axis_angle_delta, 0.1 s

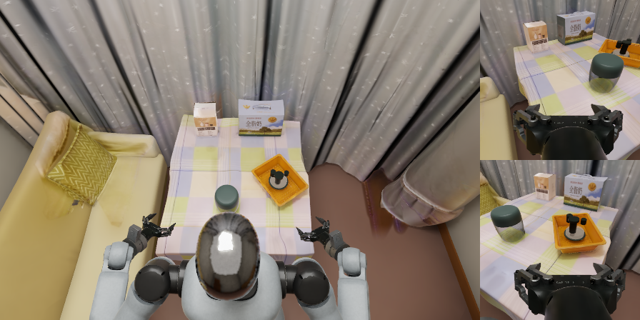R 311 -313 178, 73 37 -57, 47 -88 2, 102. L 321 318 186, 74 -34 -58, -44 -90 -2, 102. Camera -164 -28 1425, 54 1 -84, 1 -100 -1

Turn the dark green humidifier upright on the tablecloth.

right position: 2.5 4.6 -1.0; rotation: 0.03 -0.03 1.00 16.5
left position: 2.4 -2.6 -0.8; rotation: 0.04 0.11 -0.99 13.1
